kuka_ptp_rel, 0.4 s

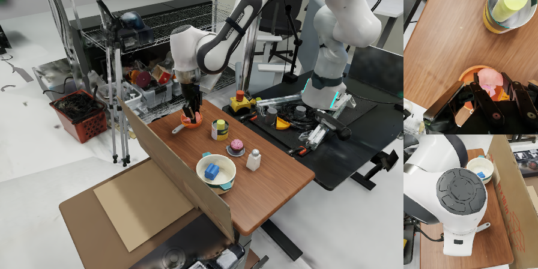R joints -8 31 -11 -114 15 137 23, 555 -176 44, -7 12 -99, 80 60 2, 42. Camera 984 508 655, -42 -63 -66, -83 56 0

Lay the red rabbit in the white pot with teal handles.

PTP_REL {A1 2.57, A2 -5.49, A3 -0.89, A4 -0.69, A5 -0.45, A6 -3.82, A7 8.24}
GRIP(1.9)
